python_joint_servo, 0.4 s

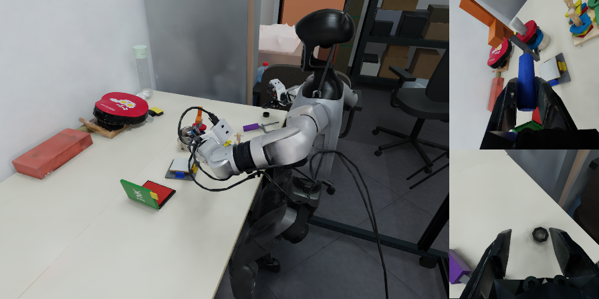R joints 33 -40 -30 -33 74 38 -30, 204 -362 69, 72 -37 -59, -48 -88 -3, 47. L joints -65 107 -87 2 -28 -51 -16, 295 194 193, 59 -71 -38, -59 -6 -81, 20. Camera -16 792 627, 28 -77 -57, -94 -35 0
right.servo_j([0.570, -0.707, -0.531, -0.580, 1.283, 0.663, -0.517])
right.gripper.move(0.047)
left.servo_j([-1.135, 1.875, -1.518, 0.041, -0.488, -0.886, -0.279])
left.gripper.move(0.020)

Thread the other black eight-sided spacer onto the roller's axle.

right.servo_j([0.547, -0.683, -0.491, -0.515, 1.242, 0.648, -0.533])
left.gripper.move(0.008)
